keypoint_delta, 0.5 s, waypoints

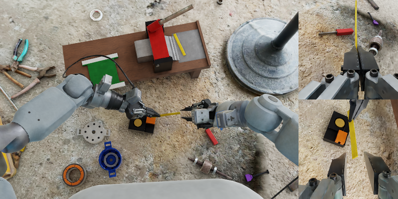R 116 980 251, -64 75 20, -13 -35 93, 23. L 31 1023 256, 89 41 -19, 0 -42 -91, 2. Camera 1197, 0 96 29, 100 0 0

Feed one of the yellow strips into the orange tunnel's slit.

R489518510490492478511515492 L502491505476548511478535505
